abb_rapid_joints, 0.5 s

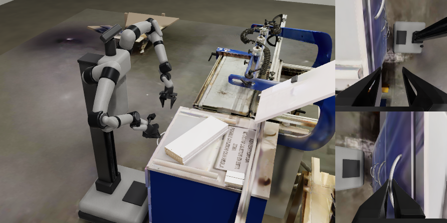R joints -26 55 -87 -126 -16 38 1, 265 -16 -72, 42 46 -78, 88 2 48, 9. L joints -66 80 -101 -126 12 22 -32, 237 200 3, 0 -29 -96, -100 -3 1, 52. Camera 862 -1441 1166, -29 77 -56, 94 35 0
T_ROB_R: MoveAbsJ [-25.5,55.4,-86.7,-126.1,-15.7,38.1,0.9], vmax, fine, tool0;
T_ROB_R: g_MoveTo 8.9;
T_ROB_L: MoveAbsJ [-66.4,80.0,-100.8,-125.6,11.8,21.8,-32.0], vmax, fine, tool0;
T_ROB_L: g_MoveTo 51.5;

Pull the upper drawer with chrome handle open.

T_ROB_R: MoveAbsJ [-22.5,58.4,-88.5,-129.9,-18.6,40.1,1.4], vmax, fine, tool0;
T_ROB_R: g_MoveTo 0.0;
T_ROB_L: g_MoveTo 51.3;
